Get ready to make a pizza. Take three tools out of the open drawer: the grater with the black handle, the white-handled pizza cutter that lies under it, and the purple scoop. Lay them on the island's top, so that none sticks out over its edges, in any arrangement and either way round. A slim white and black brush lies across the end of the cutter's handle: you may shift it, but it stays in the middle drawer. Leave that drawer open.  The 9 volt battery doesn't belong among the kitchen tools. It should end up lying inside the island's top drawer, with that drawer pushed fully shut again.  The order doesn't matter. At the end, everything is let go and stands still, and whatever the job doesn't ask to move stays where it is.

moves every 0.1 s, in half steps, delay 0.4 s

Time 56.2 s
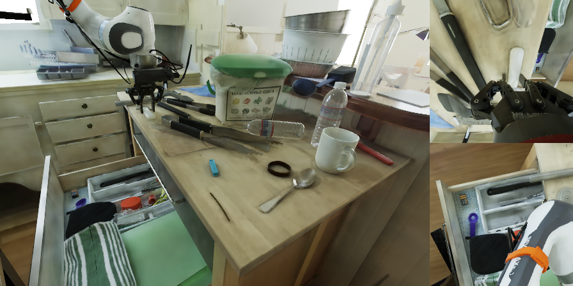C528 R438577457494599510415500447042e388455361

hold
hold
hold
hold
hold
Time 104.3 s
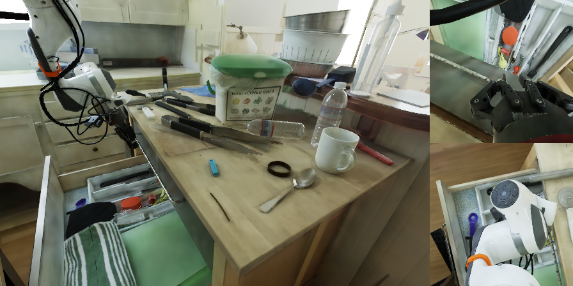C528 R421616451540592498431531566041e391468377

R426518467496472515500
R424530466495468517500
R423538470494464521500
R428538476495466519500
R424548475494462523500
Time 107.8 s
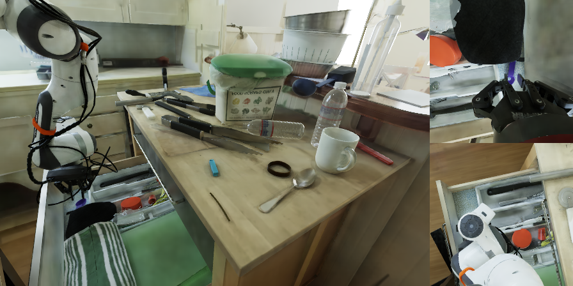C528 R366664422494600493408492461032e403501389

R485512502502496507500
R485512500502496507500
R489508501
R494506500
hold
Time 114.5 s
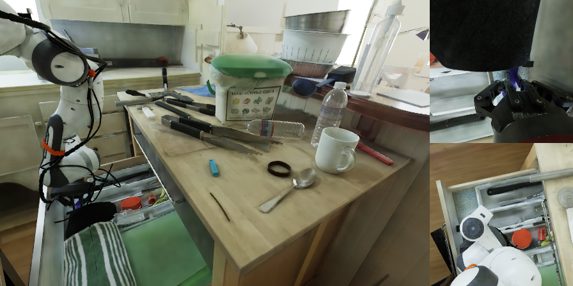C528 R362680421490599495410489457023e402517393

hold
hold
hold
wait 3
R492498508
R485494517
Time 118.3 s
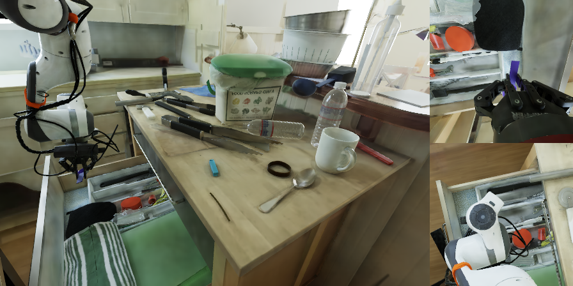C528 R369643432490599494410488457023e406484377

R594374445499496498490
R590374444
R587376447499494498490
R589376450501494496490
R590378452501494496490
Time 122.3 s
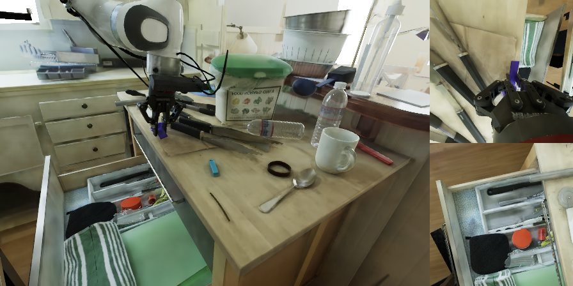C528 R463574401488599492417486447022e401455324

R534506512504506493490
R534506512504506493514
R534506512504506493514
R529506514504506495514
R519506514505504497506
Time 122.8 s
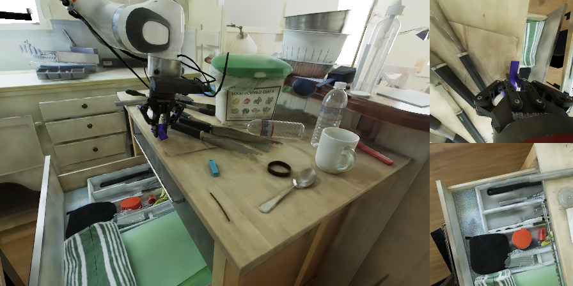C528 R463575401488599492417485446022e402456324

R510504509
R505502505
hold
hold
hold
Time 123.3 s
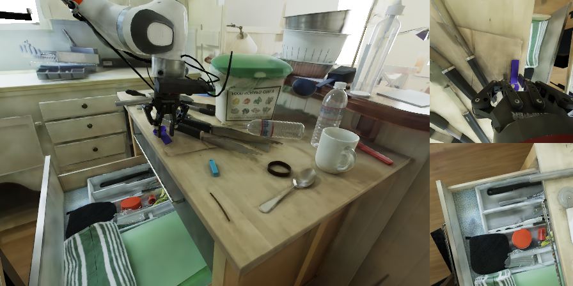C528 R467575402490599493415488448036e404457324

R499498498
R499498498
R499498498
R499498498
R499498498
R499498498
R499498498
R499498498
R499498498
R499498498
R499498498
R499498498
R497498497
R497498497
R496500499
R496500499
hold
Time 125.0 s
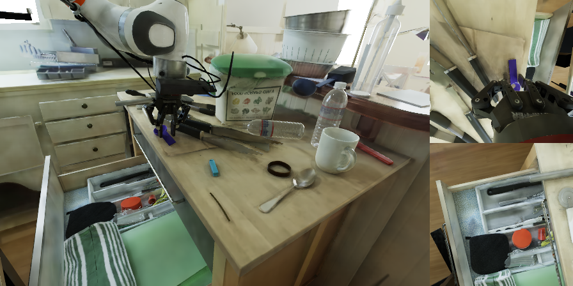C528 R468576402490599494415489448036e405458324

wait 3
R500482500
R501464502
R502430501
R499400498
R486372484
R472354474
R467368468e375432538
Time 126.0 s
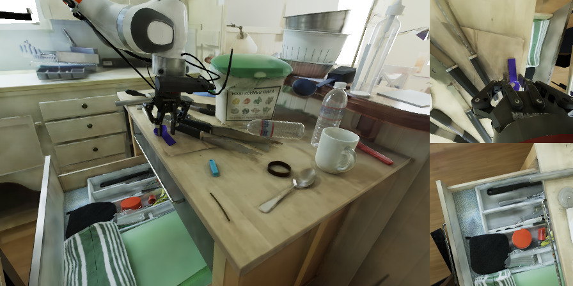C528 R468573403492600495415490448036e401456324

R467388464494498500500e368438555
R478430469492498500500
R485462473492498500500
R493484481494498500500
R496490486
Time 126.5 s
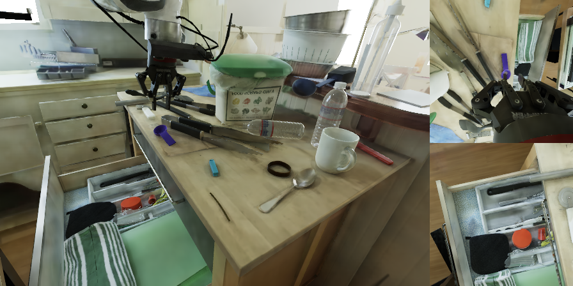C528 R464550402490599497415490449036e389448325

R500490492
R501488496
R501488498
R499488502
R501488504
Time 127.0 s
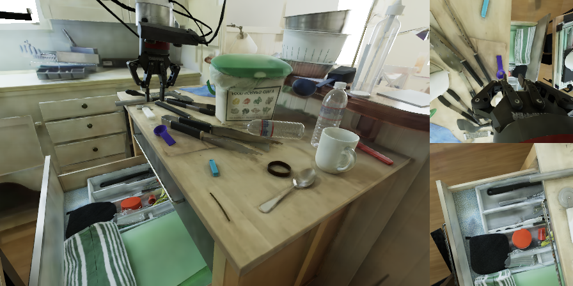C528 R462547399492599493415490449036e379444330

R501490504
R501494502
hold
hold
hold
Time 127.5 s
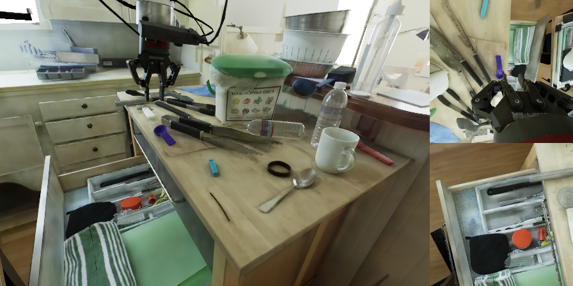C528 R462546399491599494415489448036e379444330

hold
hold
hold
hold
hold
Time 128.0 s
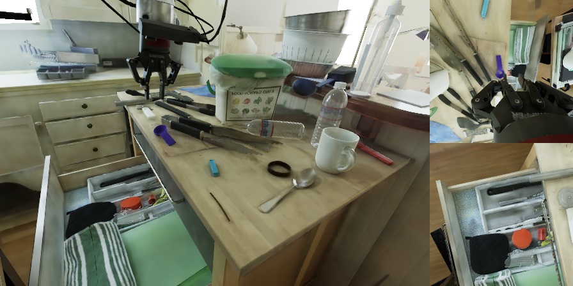C528 R462545399491599494415489448036e379444330

hold
hold
hold
hold
hold
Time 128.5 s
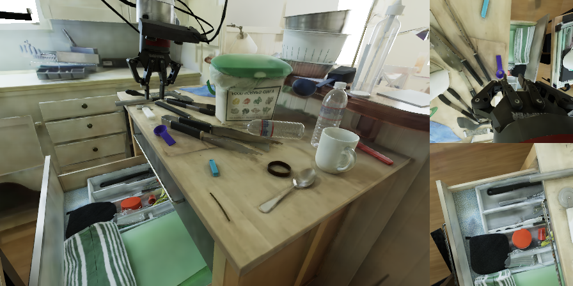C528 R462545399491599494415489448036e379444330

hold
hold
hold
hold
hold
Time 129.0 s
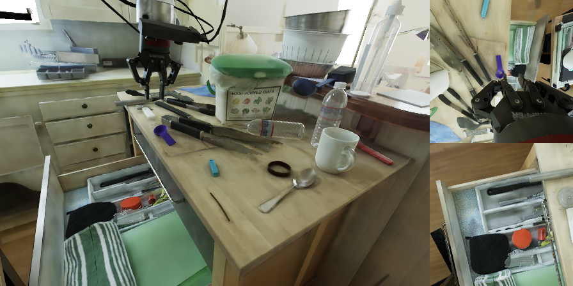C528 R462545399491599494415489448036e379444330

done
